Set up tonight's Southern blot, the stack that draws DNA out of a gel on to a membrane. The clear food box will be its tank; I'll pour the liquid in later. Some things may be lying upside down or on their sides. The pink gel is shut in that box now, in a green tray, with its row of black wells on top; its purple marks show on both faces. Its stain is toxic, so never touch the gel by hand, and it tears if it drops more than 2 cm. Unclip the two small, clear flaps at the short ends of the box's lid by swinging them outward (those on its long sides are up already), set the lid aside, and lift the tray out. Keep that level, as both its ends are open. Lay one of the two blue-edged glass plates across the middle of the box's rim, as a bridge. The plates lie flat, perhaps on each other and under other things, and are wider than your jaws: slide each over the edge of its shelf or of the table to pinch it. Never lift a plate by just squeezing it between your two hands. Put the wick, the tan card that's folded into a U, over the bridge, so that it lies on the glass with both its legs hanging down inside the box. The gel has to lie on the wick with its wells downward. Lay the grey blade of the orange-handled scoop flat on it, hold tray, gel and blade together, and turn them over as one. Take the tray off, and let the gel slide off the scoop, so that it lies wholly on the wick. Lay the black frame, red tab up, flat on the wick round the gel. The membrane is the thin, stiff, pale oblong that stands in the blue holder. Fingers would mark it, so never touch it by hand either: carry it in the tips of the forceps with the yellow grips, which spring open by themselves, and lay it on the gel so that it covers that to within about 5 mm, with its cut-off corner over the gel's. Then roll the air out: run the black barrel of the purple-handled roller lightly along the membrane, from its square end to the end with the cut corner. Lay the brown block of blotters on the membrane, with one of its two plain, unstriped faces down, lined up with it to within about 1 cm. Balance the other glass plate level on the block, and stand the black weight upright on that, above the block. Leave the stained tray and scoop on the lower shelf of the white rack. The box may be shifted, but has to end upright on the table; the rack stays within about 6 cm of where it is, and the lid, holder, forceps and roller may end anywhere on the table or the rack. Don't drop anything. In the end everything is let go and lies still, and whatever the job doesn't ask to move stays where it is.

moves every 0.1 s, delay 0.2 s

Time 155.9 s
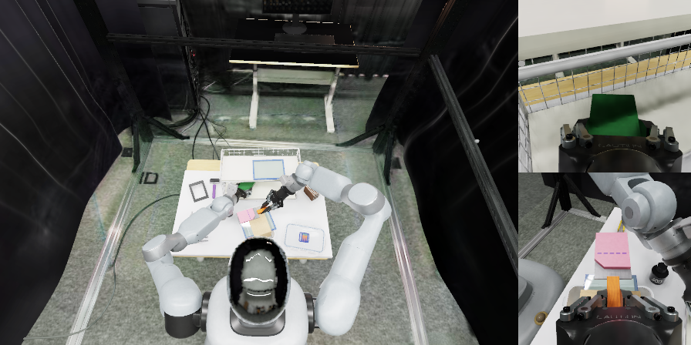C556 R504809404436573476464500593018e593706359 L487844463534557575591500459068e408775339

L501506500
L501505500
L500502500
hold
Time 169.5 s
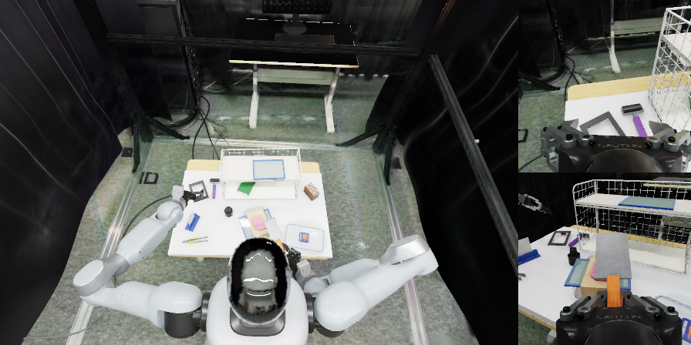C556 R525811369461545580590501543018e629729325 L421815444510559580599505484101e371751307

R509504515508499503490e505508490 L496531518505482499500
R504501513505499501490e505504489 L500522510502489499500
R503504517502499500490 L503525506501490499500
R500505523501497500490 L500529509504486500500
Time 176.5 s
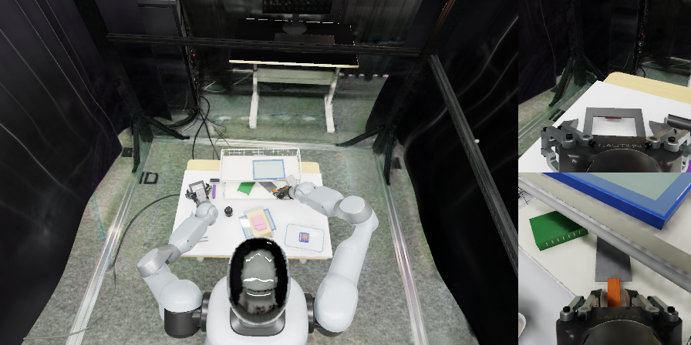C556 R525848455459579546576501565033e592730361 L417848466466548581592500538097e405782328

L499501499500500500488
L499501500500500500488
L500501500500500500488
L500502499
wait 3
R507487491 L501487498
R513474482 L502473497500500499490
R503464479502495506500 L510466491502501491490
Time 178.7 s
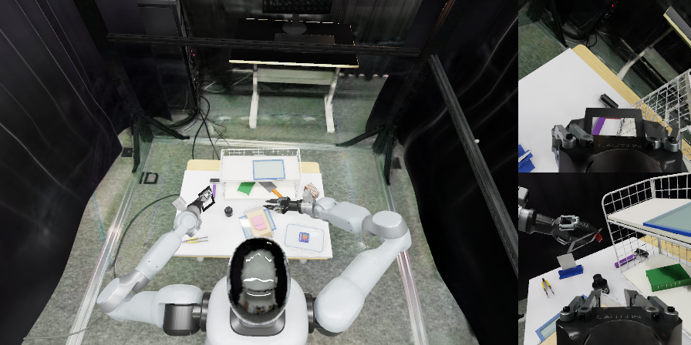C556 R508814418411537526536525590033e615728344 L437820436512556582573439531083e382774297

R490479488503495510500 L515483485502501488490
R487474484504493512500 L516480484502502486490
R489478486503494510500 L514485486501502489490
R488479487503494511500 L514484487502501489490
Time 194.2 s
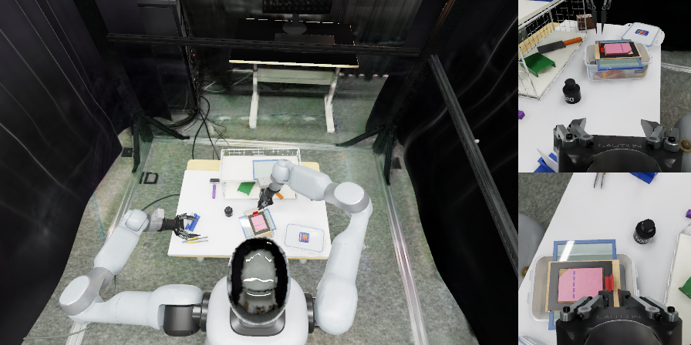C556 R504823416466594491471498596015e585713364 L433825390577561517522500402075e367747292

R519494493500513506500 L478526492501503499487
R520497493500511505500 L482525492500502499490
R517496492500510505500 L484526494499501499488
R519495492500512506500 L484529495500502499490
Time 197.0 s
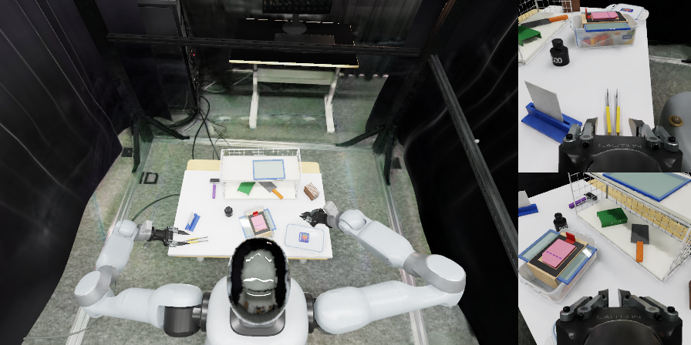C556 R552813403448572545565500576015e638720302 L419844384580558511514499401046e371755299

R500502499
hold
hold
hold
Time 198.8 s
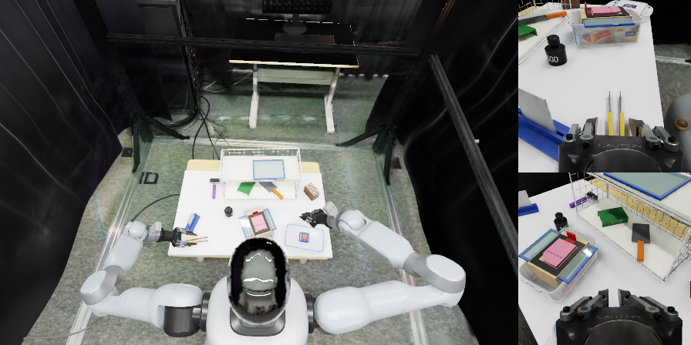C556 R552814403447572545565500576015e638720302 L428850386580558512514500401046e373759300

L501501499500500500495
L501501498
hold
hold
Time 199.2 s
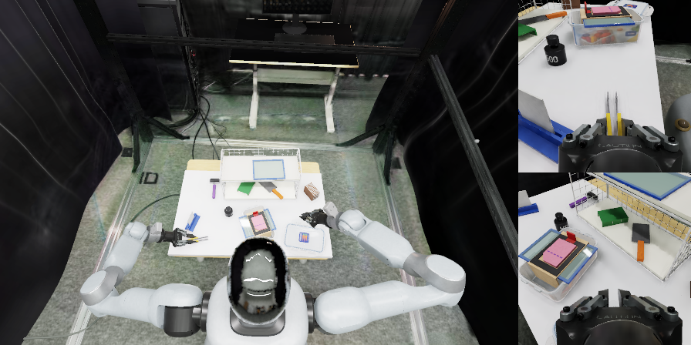C556 R552814403447572545565500576015e638720302 L428851386580558512515500401021e373758299

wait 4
L498487499500499500500
L497475499500497499500
L491472499503490498500
L488480495504485497500
L485485489503484496500
L486483493504483496500
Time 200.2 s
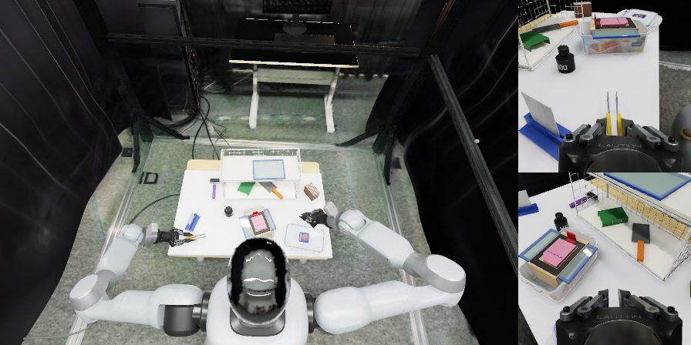C556 R552814403447572545565500576015e638720302 L425843385580556521525501403021e369751294

L485485493503482496500
L487486492503482496500
L489491492503483496500
L491494493503483496500
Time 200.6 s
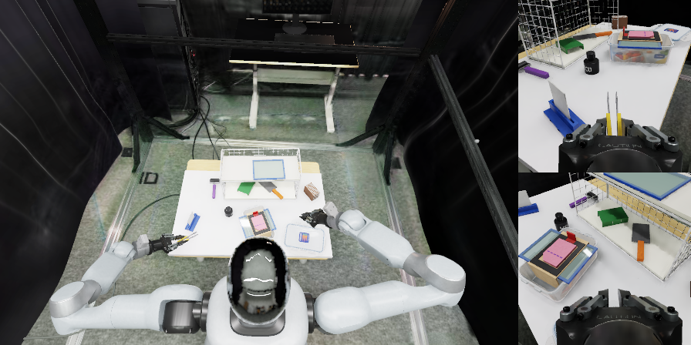C556 R552814403447572545565500576015e638720302 L418837383574550545550504414021e364736285

L493498498503482496500
L494501500503482496500
L497505503503482495500
L498508505503482495500
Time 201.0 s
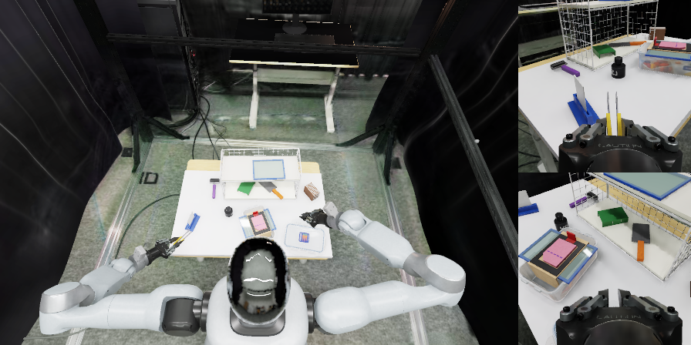C556 R552814403447572545565500576015e638720302 L413835382561544566571505430021e363727284

L501510506503484495500
L502509506502486496500
L501508506502489497500
L502504503501494498500e503514490
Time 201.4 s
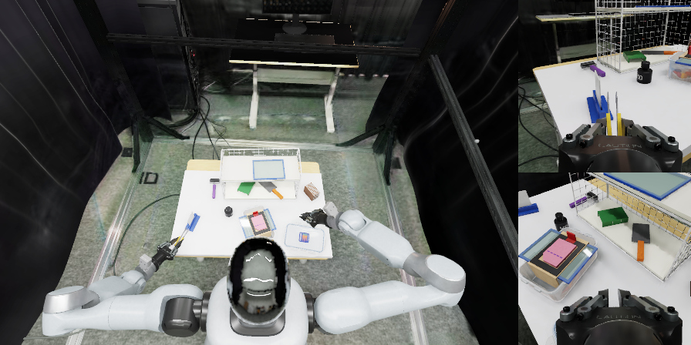C556 R552814403447572545565500576015e638720302 L411839384546538581587503450021e363730282

L501504503501495499500e503513489
L498500508502494499500
L500502507502493498500
L500504505502493498500
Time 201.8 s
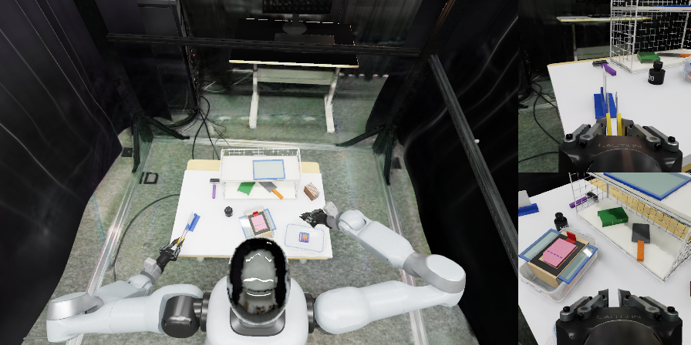C556 R552814403447572545565500576015e638720302 L411841386538536585591501459021e364736279

L501504504502494498500
L500503504501495499500
L499501503501497499500e503508492
L500499502e502505493
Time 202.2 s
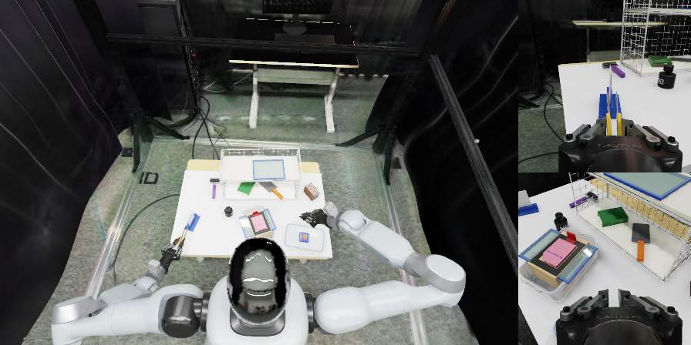C556 R552814403447572545565500576015e638720302 L411843387531533589595500467021e365741278

L499499502
L498499502
L499499501
hold
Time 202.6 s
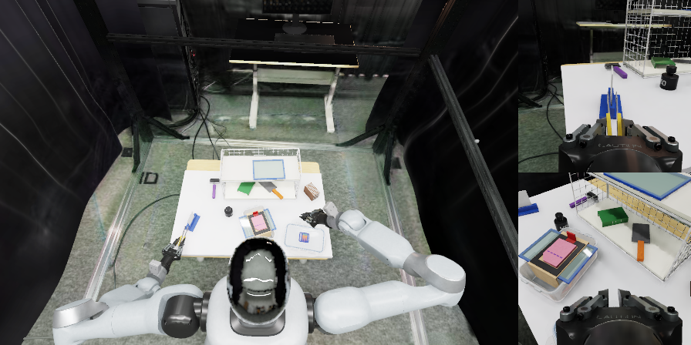C556 R552814403447572545565500576015e638720302 L411843388530532590595499469021e366743276

hold
L501500505498500501500
L501500508
L502496511499500500500
L502498508
L503497507
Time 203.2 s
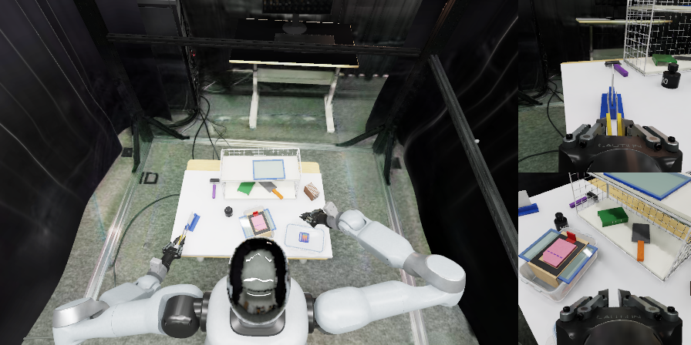C556 R552814403447572545565500576015e638720302 L411844389529535589595500469021e366743277

L503498507
L503499507e503509492
L503499507e504509492
L501499504500500500487
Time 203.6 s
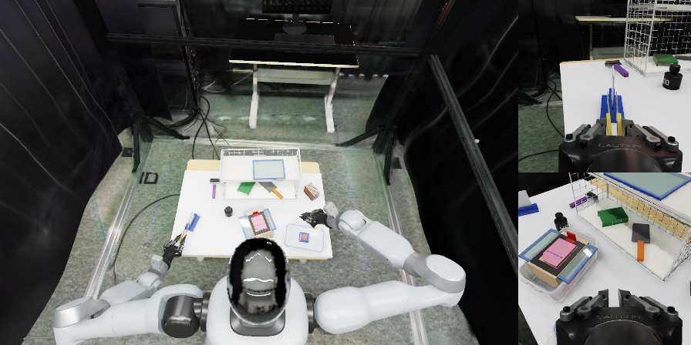C556 R552814403447572545565500576015e638720302 L412843392530535589595500469021e366744277

L500499502500500500487
L500498501500500500491
L500498501500500500494
L500498501500500500494
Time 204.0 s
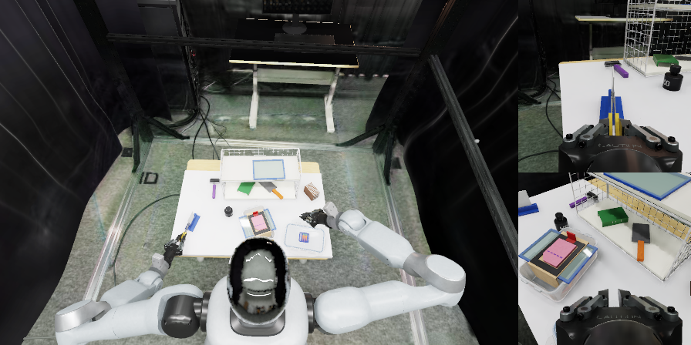C556 R552814403447572545565500576015e638720302 L413843393530536589595499469015e367745275

L500499501500500500494
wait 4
L500490500
L500481500
L505477499499502498490
L510480495497504496490
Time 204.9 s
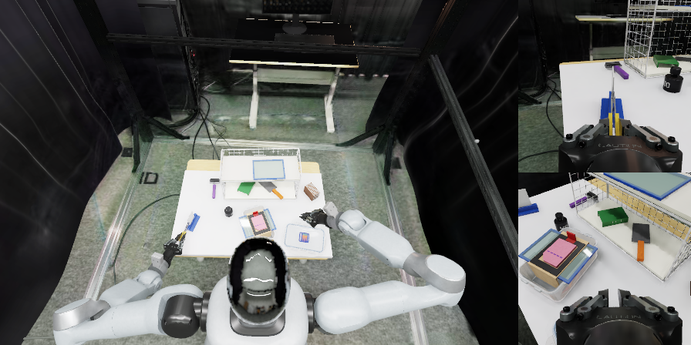C556 R552814403447572545565500576015e638720302 L412841393529536589595500469015e366742276

L516483491494508493490
L521486488492511490490
L521487488491512490490
L520488487491512490490
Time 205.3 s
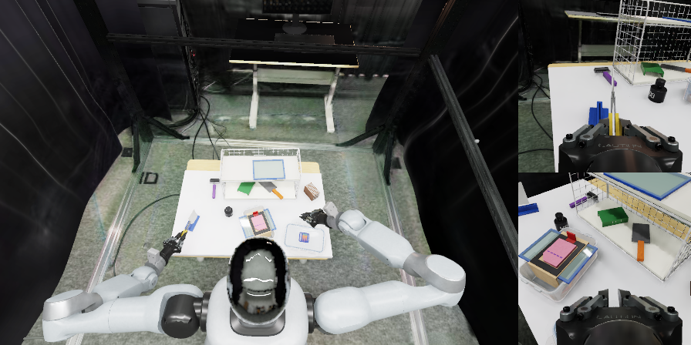C556 R552814403447572545565500576015e638720302 L417833390539539583592490462015e363730280

L520487488491512490490
L519488490490512490490
L518488493490511490490
L517489494491510490490
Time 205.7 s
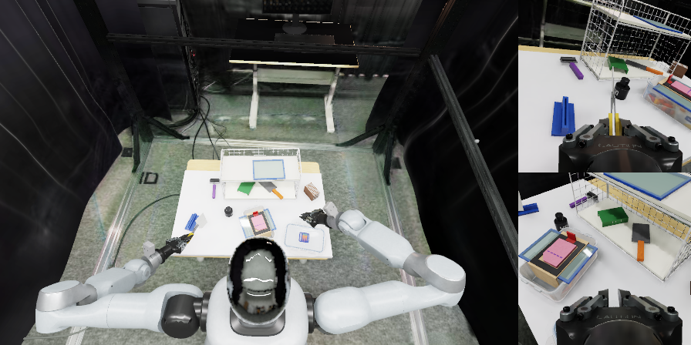C556 R552814403447572545565500576015e638720302 L427828384560543568580469449015e363722284

L518491496490510490490
L519493498489510490490
L519493501490510490490
L519495502489509490490e508550490
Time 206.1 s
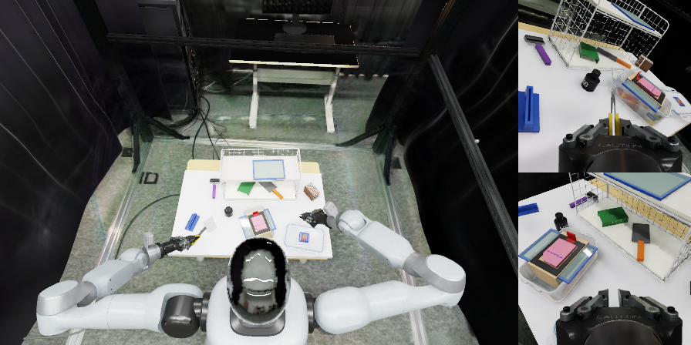C556 R552814403447572545565500576015e638720302 L434824380574543552568452444015e363724283

L519497504488508491490e511553497
L519496506489508491490
L521496505488508491490
L523500503486507491490
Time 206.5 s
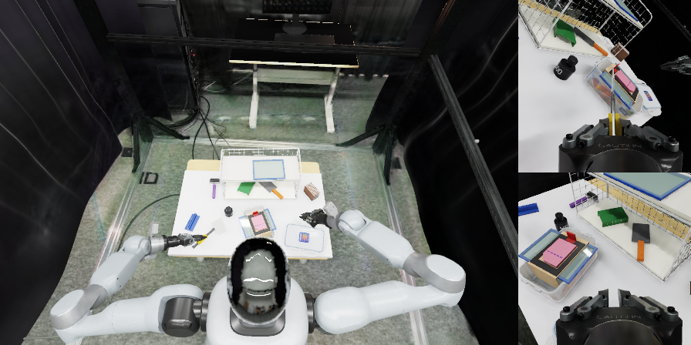C556 R552814403447572545565500576015e638720302 L445821379587539530549432446015e366744281

L525499503486507491490
L526499502485506491490e505510533
L527499503484505492490e497486546
L526502500483506493490
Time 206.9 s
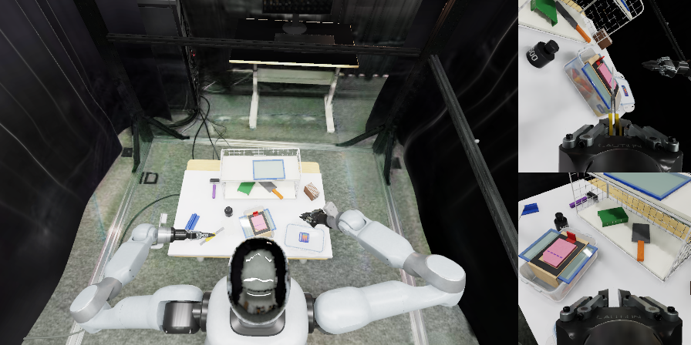C556 R552814403447572545565500576015e638720302 L455819380594532513534416457015e371757290

L528508502483505494490
L530511505483503494490
L530514510485502496490
L526516514487500497490e518492549
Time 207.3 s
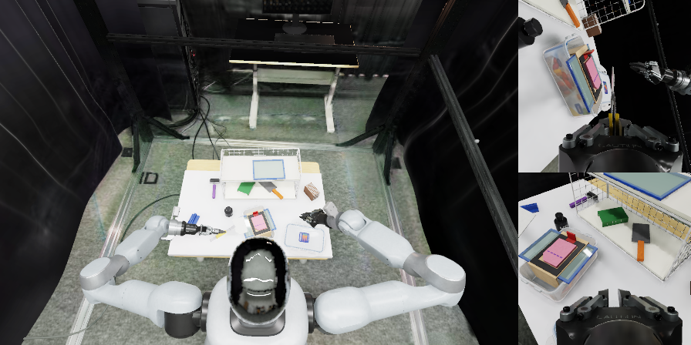C556 R552814403447572545565500576015e638720302 L468817382598522500521405476015e372751311

L522515514490500498490
L517515511492500499490
L513510512494499498490
L511508510495499499490
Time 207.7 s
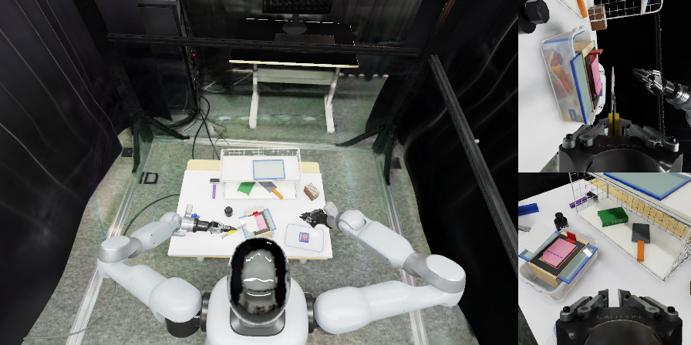C556 R552814403447572545565500576015e638720302 L479821387599516496516402493015e380748328

L508508507496499500490e512497519
L507507506497500500490
L505506504497500500490
L504504504
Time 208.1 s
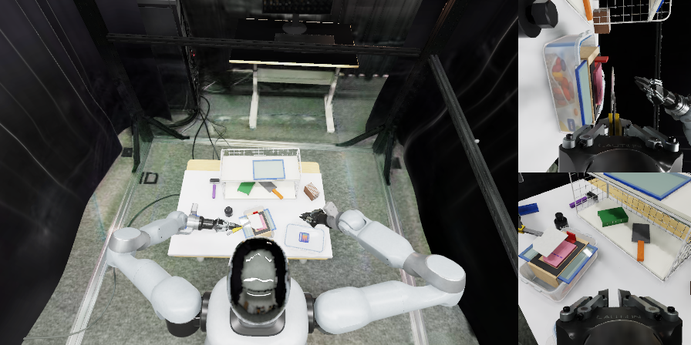C556 R552814403447572545565500576015e638720302 L484823391599514497514401500015e385748336

L503504503498500500490e509494514
L504504503e511492517
L504505503498500500490
L503505502
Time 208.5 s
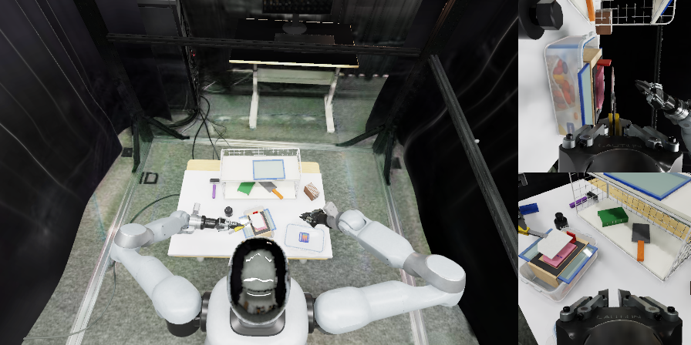C556 R552814403447572545565500576015e638720302 L486824393599513497513401503015e388747340

L502504501
L500503500e505496507
L499502500e504496506
L499502499
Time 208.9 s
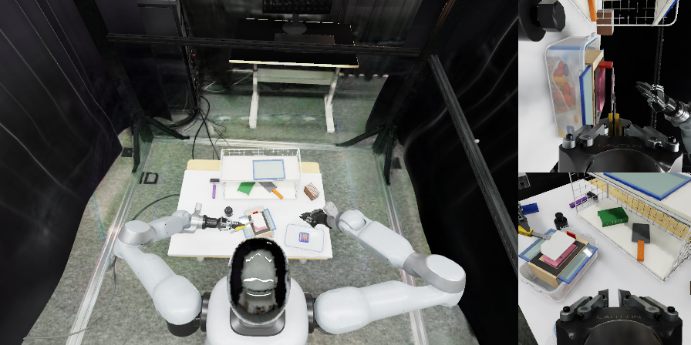C556 R552814403447572545565500576015e638720302 L488825394599513497513401504015e390746343

L499502499
L500502499
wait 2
L501503498
L503506497500500499490
L503507497
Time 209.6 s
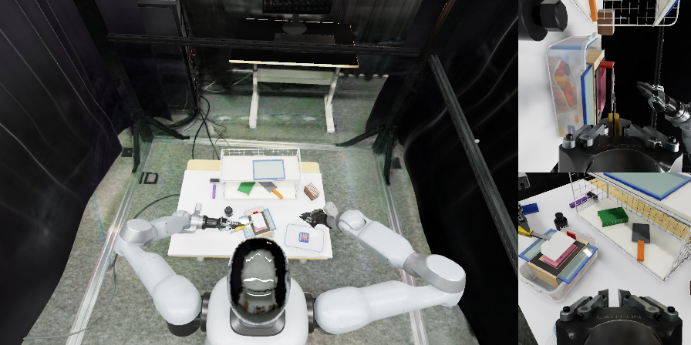C556 R552814403447572545565500576015e638720302 L488825394599513497513401504015e391745344

L501506498e508496510
L500502500e506493509
hold
L500500500500499500514
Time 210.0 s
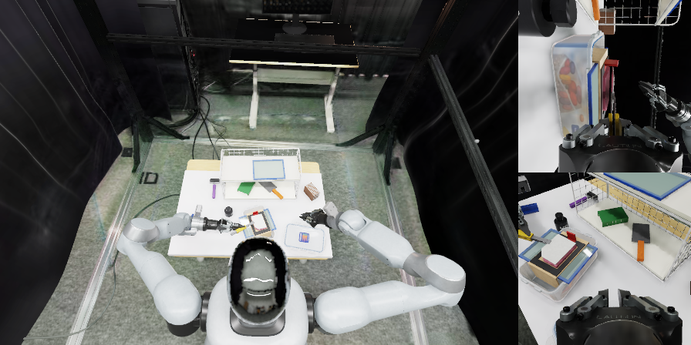C556 R552814403447572545565500576015e638720302 L488828393599512497512401504015e393746345

L500500501500499500506
hold
hold
hold
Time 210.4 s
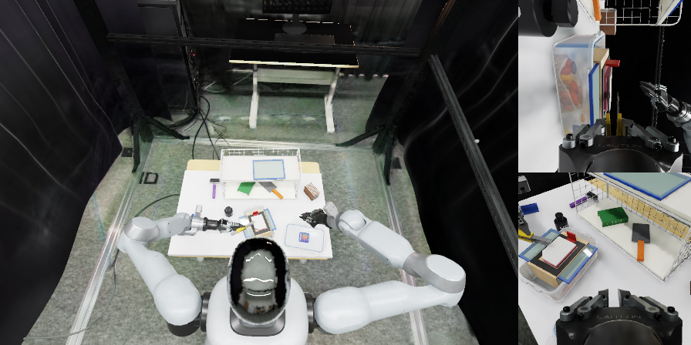C556 R552814403447572545565500576015e638720302 L488828393599512498512401504022e393745346

hold
L497500498
L494500497
L492497497
L493494497e499489504
L493488497e498483504
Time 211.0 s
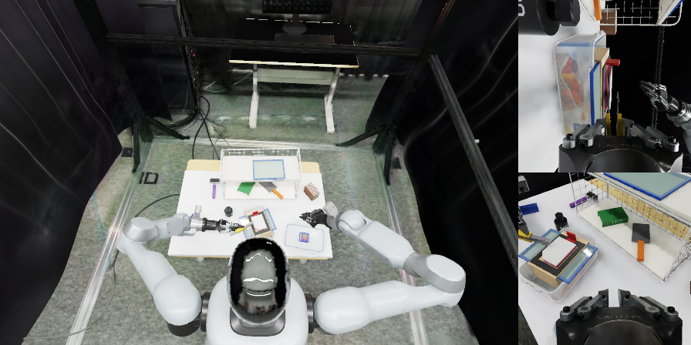C556 R552814403447572545565500576015e638720302 L487828392599512498512401505022e393745346

L494485496
L497489497
L499497498
hold
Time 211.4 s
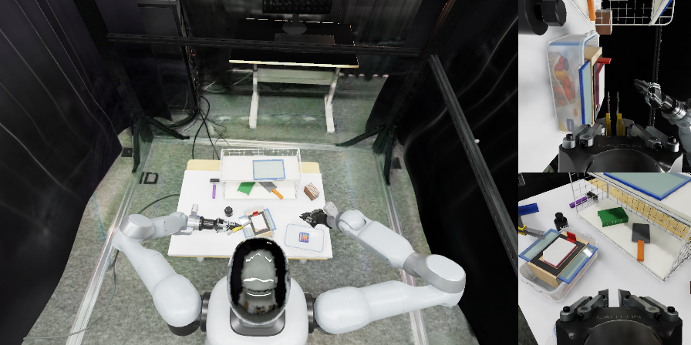C556 R552814403447572545565500576015e638720302 L484823392599512498512401504022e391740346

hold
hold
L493499499506500505500
L486498499512499511500
L482494500514499512500
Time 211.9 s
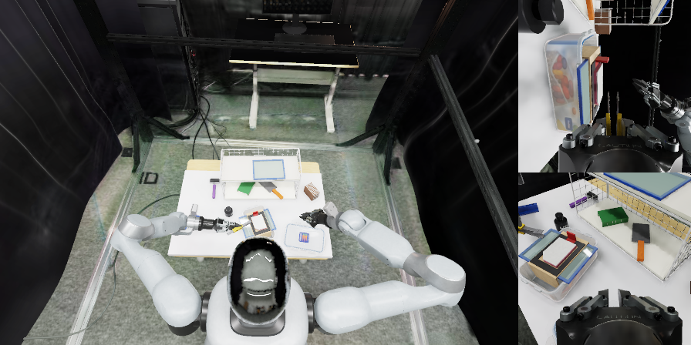C556 R552814403447572545565500576015e638720302 L484823391599514498514401503022e390738345

L485493496513500511500
L486494496514499512500
L485494497514499512500e483475478
L486495496513499511500e485479478
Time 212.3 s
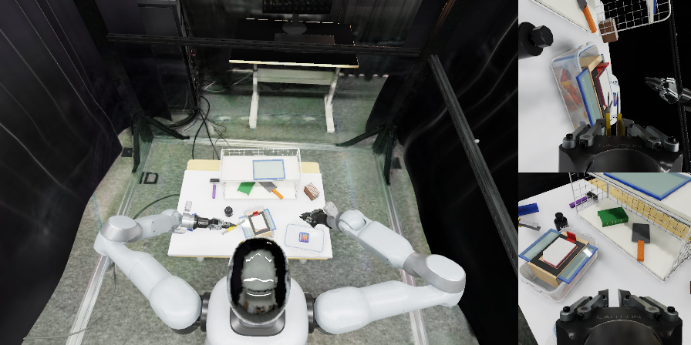C556 R552814403447572545565500576015e638720302 L477822392596528503528405486022e383729339

L486498497513499511500
L486501496514499512500
L486501497514500512500
L486503496514500511500
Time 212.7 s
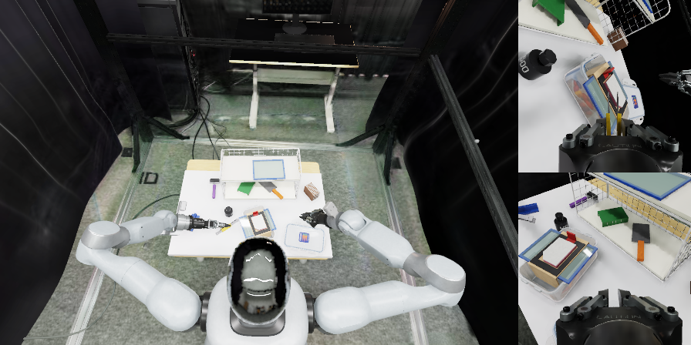C556 R552814403447572545565500576015e638720302 L469822392588545514547419465022e375720329

L485506498514499511500
L486509497513499512500
L486510498514499512500e491504475
L486513497514499511500e492507477
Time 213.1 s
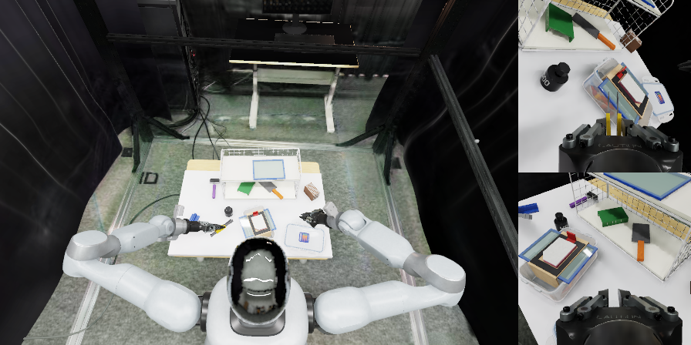C556 R552814403447572545565500576015e638720302 L462824392579555526560437450022e370718319

L485515498514499511500
L487517499514499512500
L486521497513499512500
L486522495513499511500
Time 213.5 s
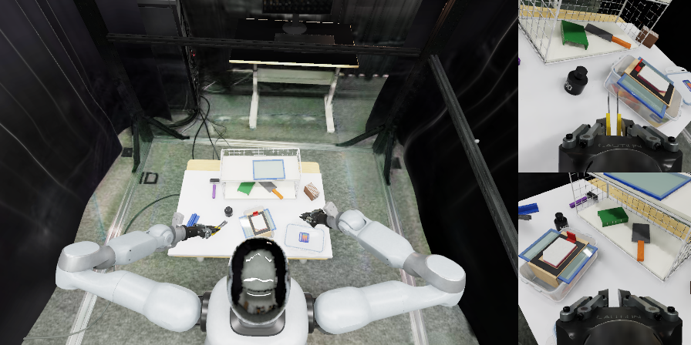C556 R552814403447572545565500576015e638720302 L455831393569561540570461440022e367719312

L484522497513499511500
L485521496512499511500
L489518497510499510500e500510501
L493514497507500507500e500510501
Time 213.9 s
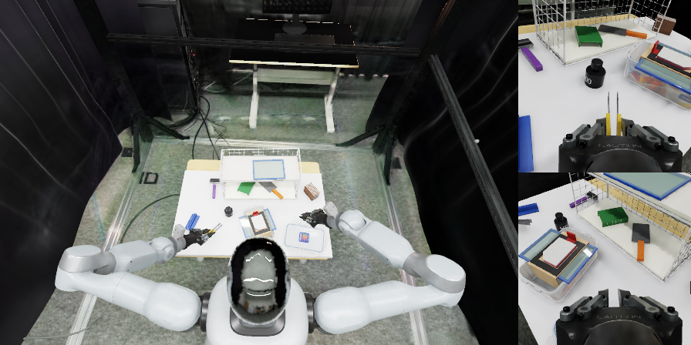C556 R552814403447572545565500576015e638720302 L449838393559561552575483436022e367721311

L497510501505500503500
L498509503
L498509502
L497507502501500501500
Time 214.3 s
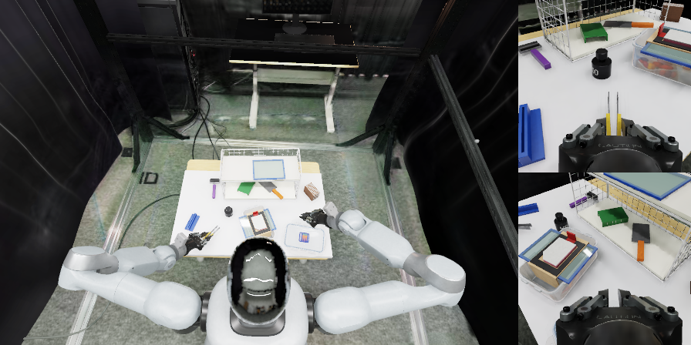C556 R552814403447572545565500576015e638720302 L445845392552560560576498435022e367725312

L498506502
L499504502
L499504502
L499505502
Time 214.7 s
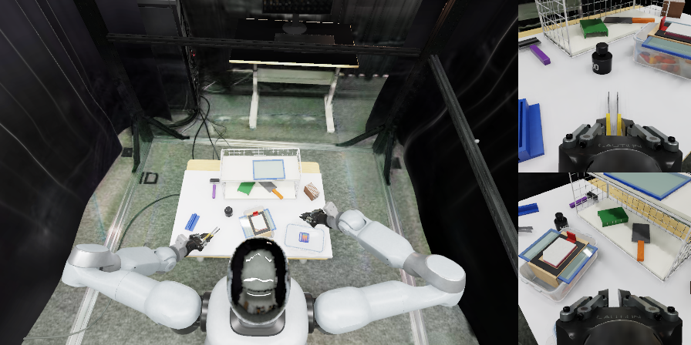C556 R552814403447572545565500576015e638720302 L445848392552560560576499435022e368726315

L500505502
L499503502
L499501502
L499500502
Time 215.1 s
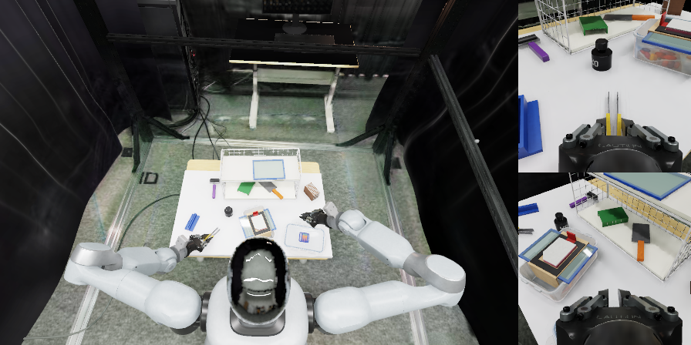C556 R552814403447572545565500576015e638720302 L445850391552560560576499435022e369727316

L500499502501500500516
L500499502501500500516
L500500502501500501512
hold
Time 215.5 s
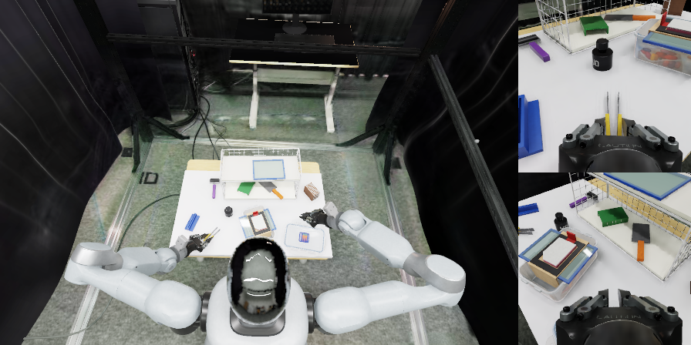C556 R552814403447572545565500576015e638720302 L445850392552560561576499435030e369727316

hold
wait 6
L492489489
L483479478
L481479488501505504500
